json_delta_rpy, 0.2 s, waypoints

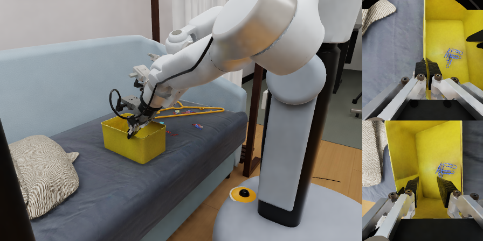R 456 226 105, 25 45 -86, -14 -86 -49, 30. L 430 307 88, 59 -1 -81, -2 -100 0, 3. Camera -156 846 484, 53 -75 -40, -82 -58 0

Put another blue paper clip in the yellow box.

{"right": {"rotation": {"roll": 0.0, "pitch": 0.1, "yaw": -0.1}}, "left": {"position": {"x": 0.3, "y": 0.2, "z": 0.2}, "grip": 0.00}}
